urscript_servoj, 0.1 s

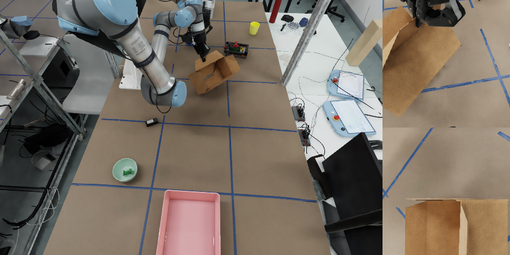R joints 27 -38 108 -127 93 -152, 421 -80 229, 21 -23 -95, -63 71 -31, 4. L joints -42 -119 -112 -105 -132 26, 402 116 239, -8 -42 -90, -98 18 0, 0. Camera 413 -1115 1010, -4 57 -82, 100 6 0
servoj([0.4791, -0.6676, 1.8826, -2.2207, 1.6292, -2.6577]) # right
rq_move(245) # right
servoj([-0.7253, -2.0737, -1.9472, -1.8245, -2.3003, 0.4556]) # left
rq_move(255) # left

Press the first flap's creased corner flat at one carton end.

servoj([0.4660, -0.6577, 1.8340, -2.1359, 1.4963, -2.8865]) # right
rq_move(255) # right
servoj([-0.7257, -2.0738, -1.9462, -1.8245, -2.3011, 0.4556]) # left
